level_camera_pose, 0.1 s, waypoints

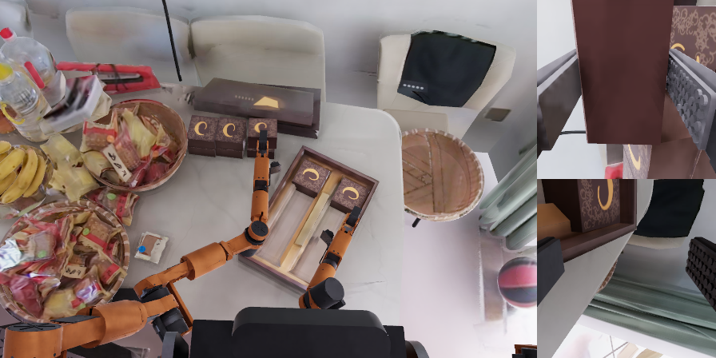R 249 1240 506, 43 42 80, 22 -91 36, 71. L 7 1252 754, 3 27 96, -1 96 -27, 47. Camera 1364, 2 89 45, 100 -2 0
R562810376543542580522409536071 L502813439503527596499596473047

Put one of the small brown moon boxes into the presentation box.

R562810376542542581522409535073 L502813437503528596499596472044
